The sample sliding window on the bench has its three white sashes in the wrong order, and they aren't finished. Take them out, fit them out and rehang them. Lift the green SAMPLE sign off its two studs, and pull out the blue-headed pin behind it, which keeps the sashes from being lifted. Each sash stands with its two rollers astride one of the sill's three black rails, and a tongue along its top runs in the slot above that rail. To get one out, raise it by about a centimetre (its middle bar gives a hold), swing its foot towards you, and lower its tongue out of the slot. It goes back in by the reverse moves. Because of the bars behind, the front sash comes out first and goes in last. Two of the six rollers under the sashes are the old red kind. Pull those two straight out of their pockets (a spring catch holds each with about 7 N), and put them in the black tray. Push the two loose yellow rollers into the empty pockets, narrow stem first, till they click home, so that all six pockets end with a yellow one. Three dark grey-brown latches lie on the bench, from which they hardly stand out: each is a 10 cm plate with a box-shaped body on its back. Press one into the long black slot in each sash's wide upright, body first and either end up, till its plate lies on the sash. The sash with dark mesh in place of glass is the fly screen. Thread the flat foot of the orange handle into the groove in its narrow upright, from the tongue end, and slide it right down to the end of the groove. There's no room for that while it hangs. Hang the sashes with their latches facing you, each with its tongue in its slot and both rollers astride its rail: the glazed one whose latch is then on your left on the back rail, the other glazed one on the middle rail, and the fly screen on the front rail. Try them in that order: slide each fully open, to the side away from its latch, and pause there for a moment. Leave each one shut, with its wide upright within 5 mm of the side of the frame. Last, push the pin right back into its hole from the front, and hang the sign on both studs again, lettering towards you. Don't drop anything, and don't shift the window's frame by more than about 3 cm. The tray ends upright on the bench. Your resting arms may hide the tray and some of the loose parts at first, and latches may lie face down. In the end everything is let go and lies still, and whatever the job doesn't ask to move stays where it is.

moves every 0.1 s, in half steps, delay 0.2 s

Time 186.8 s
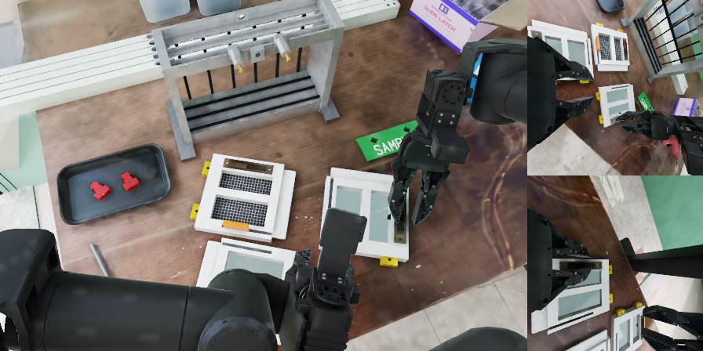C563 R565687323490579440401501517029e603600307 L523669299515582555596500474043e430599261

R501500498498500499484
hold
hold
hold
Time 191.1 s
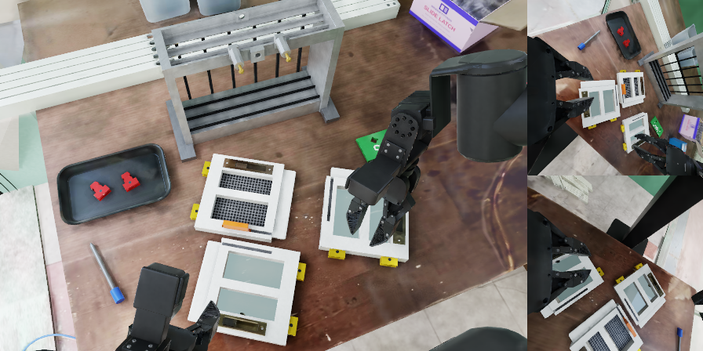C563 R542679313487592463427517566034e619579302 L472665281515582555596500473043e396585203

R441500471512530483500
R443500470511530485500
R441502469512530483500
R441502471512530483500
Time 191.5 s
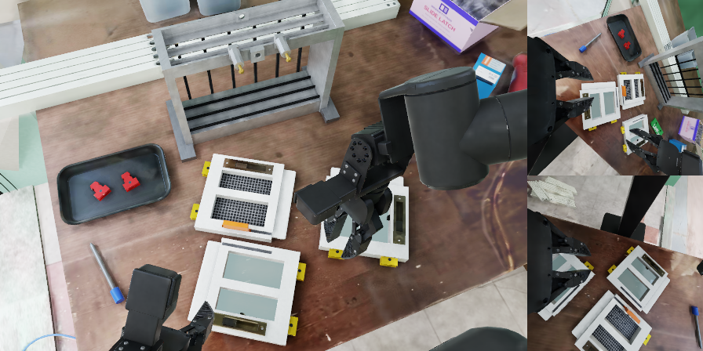C563 R531680308491596473447518583034e608578307 L471664281515582555596500474043e396585201

R437502470511528485500e400562523
R436504471511530485500e396582513
R434504466508532486500
R434502466508532486500
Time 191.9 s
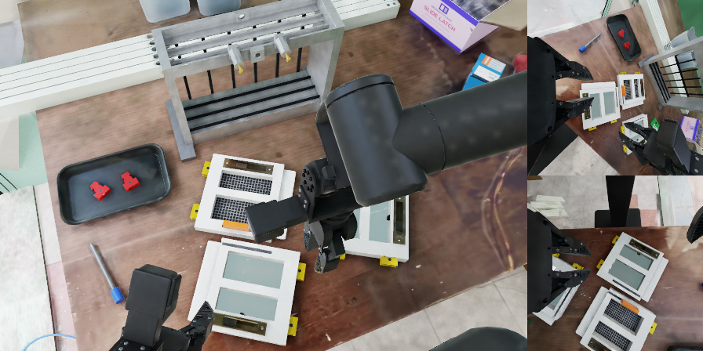C563 R522680304498599483467515593034e592584313 L471664281515582555596500474043e396585201

R436504471512536483500e384472501
R439504475513536482500e381438497
R448502488515536481500e391430493
R464502506516528483500e415446488
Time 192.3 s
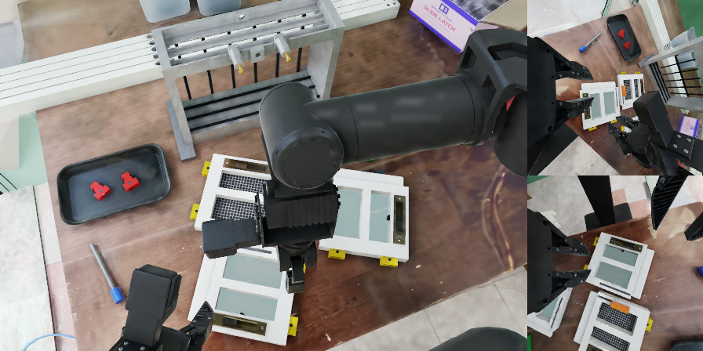C563 R509681295504599488490512599034e571590313 L471664281515582555596500474043e396585201

R485504509509512491500
R488502501505508494500
R485502495505512494500
R482502496505510494500
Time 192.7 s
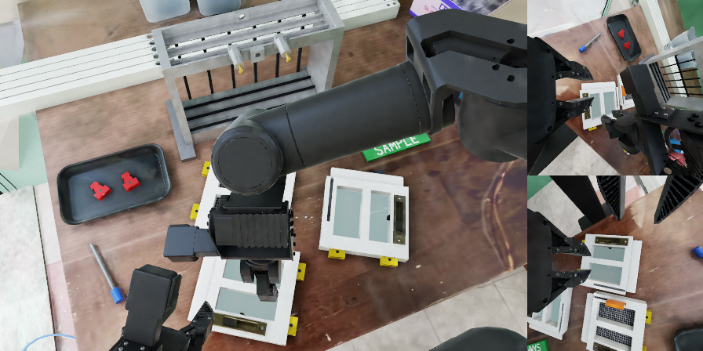C563 R503682294511599494507505600034e556581312 L471664281515582555596500474043e396585201

R487502499504508495500
R487502499504508495500
R488502497504508495500
R486502498504510495500e484512493
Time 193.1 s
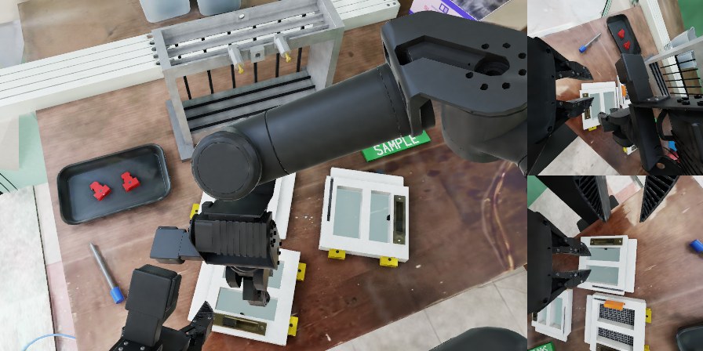C563 R500682293514599495513503599034e551580310 L471664281515582555596500474043e396585201

R491500500503506497500e493518497
R495502498
R497500497
hold
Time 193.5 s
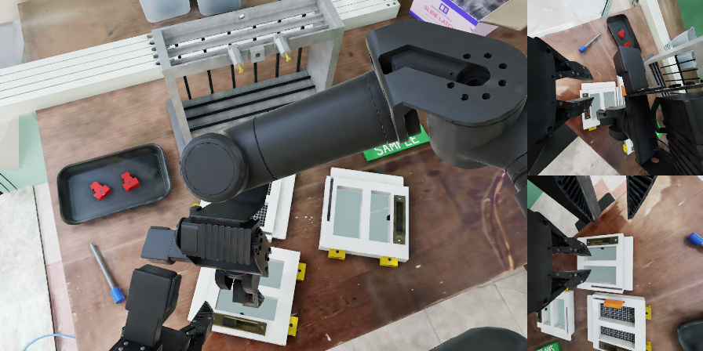C563 R498682292517598497519499598034e548581309 L471664281515582555596500474043e396585201

hold
R503530497
R508560493
R510556487
R509536491e510544498
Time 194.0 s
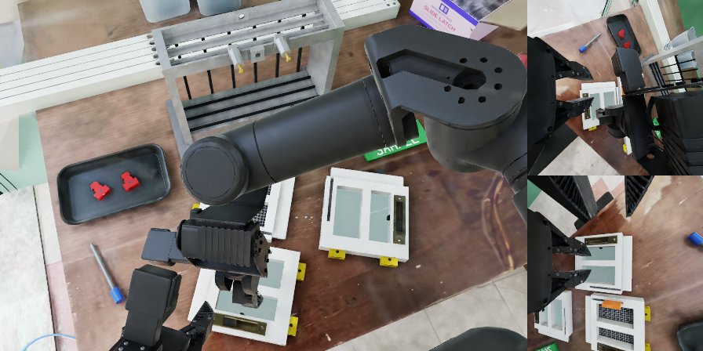C563 R498686292517599498518499598034e548584309 L471664281515582555596500474043e396585201

R503524497e510540498
R503516497497504501466
R501506498498504499466
R501500503500502500475
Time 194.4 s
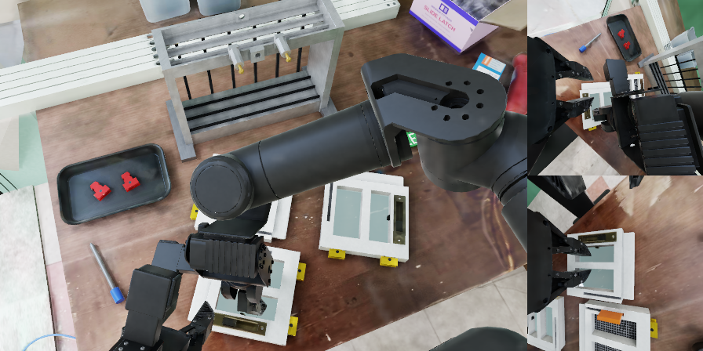C563 R499693291517598497518500598030e549591308 L471664281515582555596500474043e396585201

R500500500500500500485
R500500500500500500485
R500500500500500500485
R501454507501502503490
R501408512503504503490
R497406545513514515490
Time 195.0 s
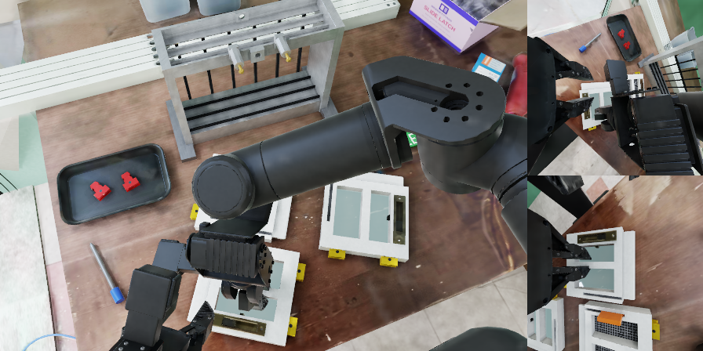C563 R499692291517598496520500598016e551591309 L471664281515582555596500474043e396585201

R496428568521522522490
R504450574522526523490e591486521
R502456569520526524490e586496514
R501474538511516516490
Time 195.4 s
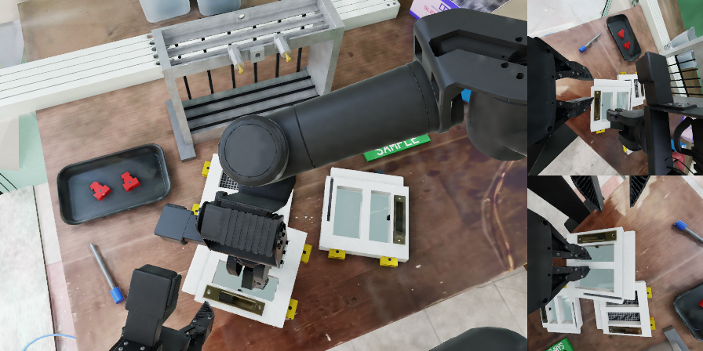C563 R500678297510600502529495596016e559582313 L471664281515582555596500474043e396585201

R502474540513516515490
R498468554517520521490
R501476547513516515490
R501478542511516514490
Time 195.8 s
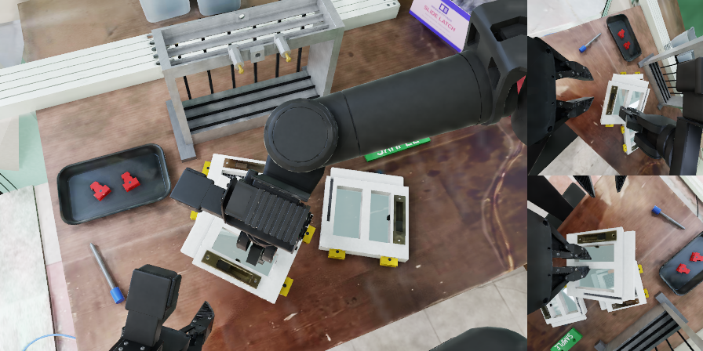C563 R500672309496599515545488589016e573581315 L471664281515582555596500474043e396585201

R498476554517522521490
R504474574522528523490
R505478568521526522490
R504484565520526524490
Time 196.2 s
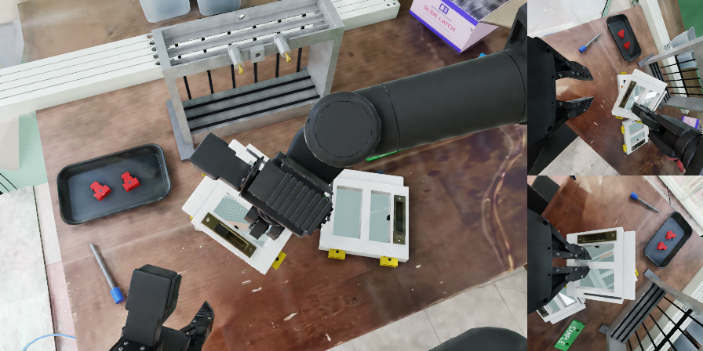C563 R500668318489596525556486581016e582582314 L471664281515582555596500474043e396585201

R505488568520526524490
R506494566520526524490
R503498567520526524490
R504504565521526522490
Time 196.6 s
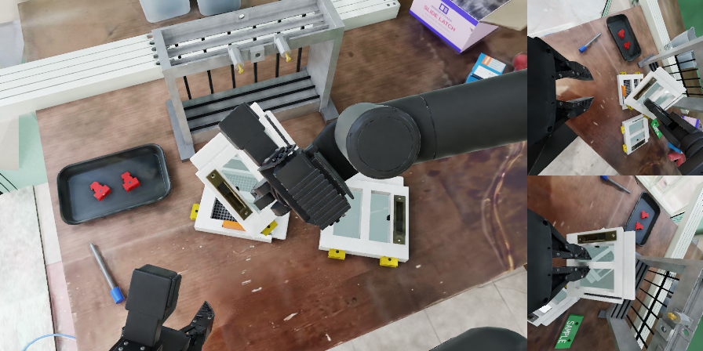C563 R501665334479587544575486565016e594586312 L471664281515582555596500474043e396585201

R506508566519526522490
R507512558517524521490
R508510552516522518490
R505508542511516514490
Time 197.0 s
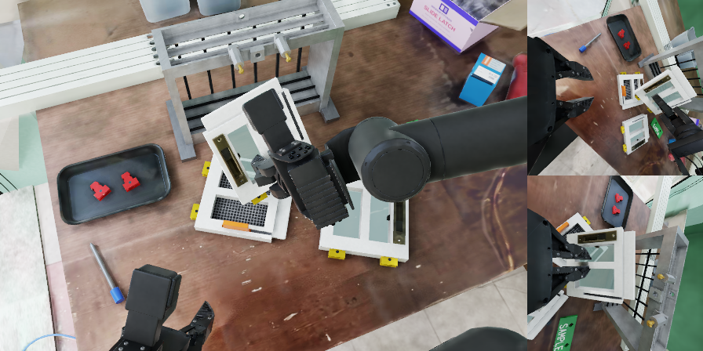C563 R501665346475578558586490551016e598592311 L471664281515582555596500474043e396585201

R502504525507508508490
R499500522507508508490e501520494
R498498523507510508490
R498498523507510510490
